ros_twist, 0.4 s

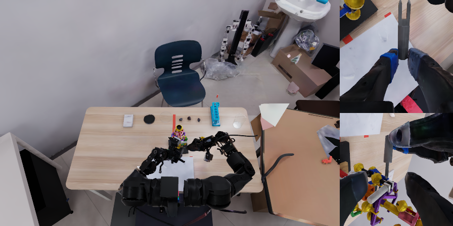R 275 -74 199, -13 85 -51, -21 48 85, 36. L 249 -25 174, 28 -54 -79, -56 -76 33, 10. Camera -139 9 1249, 53 2 -85, 1 -100 -2

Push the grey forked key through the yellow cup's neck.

right_twist: {linear: {x: 0.004, y: 0.007, z: 0.000}, angular: {x: 0.00, y: 0.00, z: -0.01}}
right_gripper: {position: 0.035}
left_twist: {linear: {x: 0.001, y: 0.001, z: 0.000}, angular: {x: 0.00, y: 0.00, z: 0.00}}
left_gripper: {position: 0.000}
